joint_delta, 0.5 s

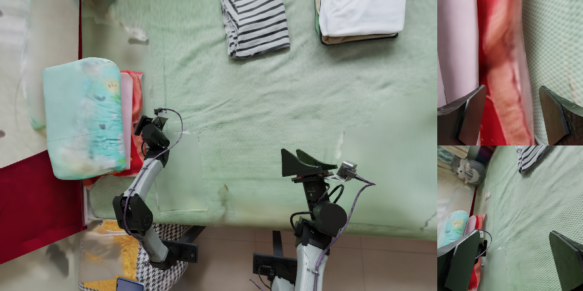R joints -18 92 50 34 -29 53, 466 -263 227, 97 21 -12, 2 -55 -83, 87. L joints 3 144 96 23 -43 59, 587 403 57, 63 72 -31, -2 -38 -92, 67. Camera 461 -193 855, 4 26 -97, 1 -97 -26

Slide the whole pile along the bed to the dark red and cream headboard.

R500500500500500500501 L427257342433567421514
